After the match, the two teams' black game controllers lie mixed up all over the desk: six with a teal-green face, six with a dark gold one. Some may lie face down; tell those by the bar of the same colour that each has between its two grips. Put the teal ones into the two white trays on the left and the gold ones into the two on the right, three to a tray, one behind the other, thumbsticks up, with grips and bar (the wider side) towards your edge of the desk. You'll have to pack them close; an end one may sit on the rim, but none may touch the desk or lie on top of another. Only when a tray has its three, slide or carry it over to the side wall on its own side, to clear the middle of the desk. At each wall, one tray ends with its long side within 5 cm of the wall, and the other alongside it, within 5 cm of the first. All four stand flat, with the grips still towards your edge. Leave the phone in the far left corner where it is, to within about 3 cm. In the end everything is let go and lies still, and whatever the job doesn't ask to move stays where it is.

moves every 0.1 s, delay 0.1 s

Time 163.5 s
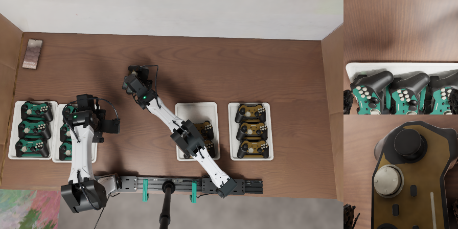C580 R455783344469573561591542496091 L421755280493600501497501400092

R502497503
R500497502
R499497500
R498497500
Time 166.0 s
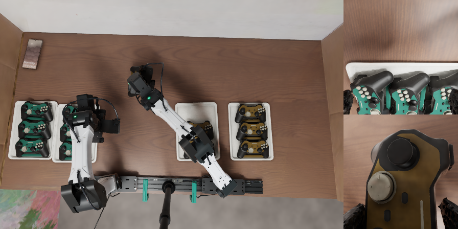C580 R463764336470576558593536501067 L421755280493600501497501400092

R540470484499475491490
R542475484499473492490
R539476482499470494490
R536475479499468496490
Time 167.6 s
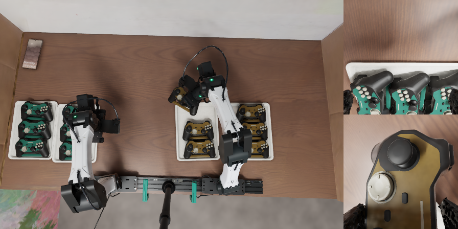C580 R519760311450587493550535579067 L421755280493600501497501400092

R525484489510467517490
R525493489509468517490
R519503490509470516490
R513509492510472516490
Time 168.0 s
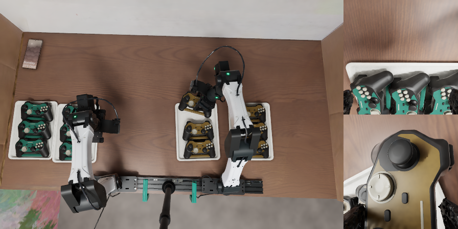C580 R529759307445582482525537590067 L421755280493600501497501400092

R504513494509477513490
R498515495507482511490
R496515495503489509490
R496517493500495507490
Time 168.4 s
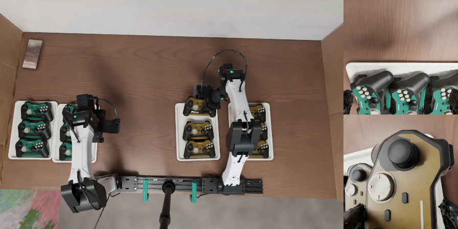C580 R533765305444579475500530595067 L421755280493600501497501400092

R496518491496498505490
R496518490494500504490
R496516491494500504490
R496515490495500504490
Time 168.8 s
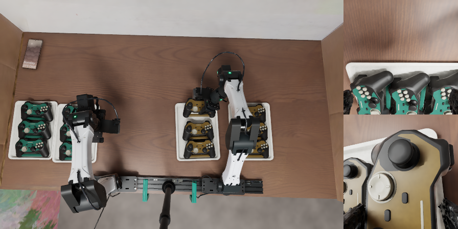C580 R533771304444578473498532595067 L421755280493600501497501400092

R496513490495500503490
R496511491495500503490
R496509491495500503490
R496509491495500503490
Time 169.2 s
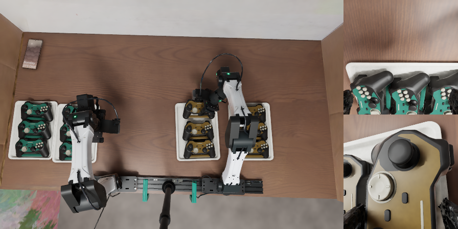C580 R533775304444578471498534594067 L421755280493600501497501400092

R496509491495501503490
R496507492496501503490
R496507491495501503490
R496507491495501503490
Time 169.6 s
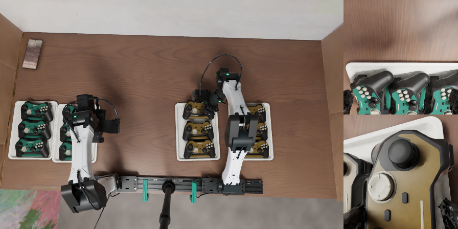C580 R533777303444578470498534594067 L421755280493600501497501400092

R496506491495501503490
R496504492496501503490
R496502493496501503490
R496501493496501503490
